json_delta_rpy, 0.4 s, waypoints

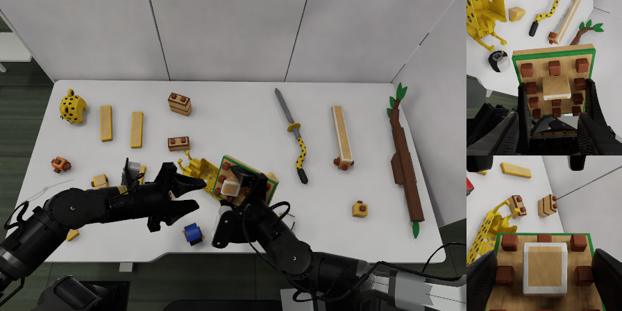R 217 -4 257, 74 50 -45, 62 -26 74, 77. L 190 67 289, 31 -79 -53, 57 -29 77, 46. Camera 4 -2 856, 43 -1 -90, 2 -100 2

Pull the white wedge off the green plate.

{"right": {"position": {"x": -2.5, "y": 2.2, "z": 5.0}, "rotation": {"roll": 0.7, "pitch": -0.3, "yaw": 1.2}, "grip": 0.36}, "left": {"position": {"x": 5.4, "y": -15.0, "z": 3.4}, "rotation": {"roll": -2.7, "pitch": 3.8, "yaw": 1.1}}}
